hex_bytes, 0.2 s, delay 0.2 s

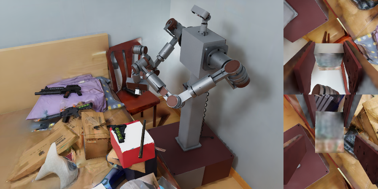R -9 1055 1600, -10 88 -47, -98 0 21, 56. L -17 1054 1562, 8 91 41, -98 -1 21, 30. Camera 1552, 0 56 83, 100 0 0

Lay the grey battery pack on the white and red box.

79780673480080080051392D7FD77E800800800FFF
